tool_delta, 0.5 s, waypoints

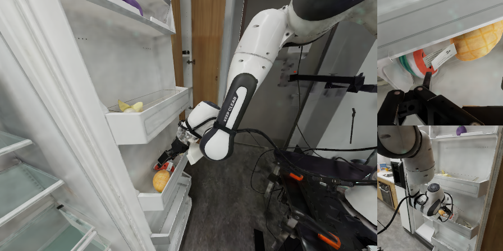R -121 406 421, -58 81 4, -48 -30 -83, 88. Camera 521, -1 45 89, 100 3 0

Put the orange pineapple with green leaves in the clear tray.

R513518527497512488500
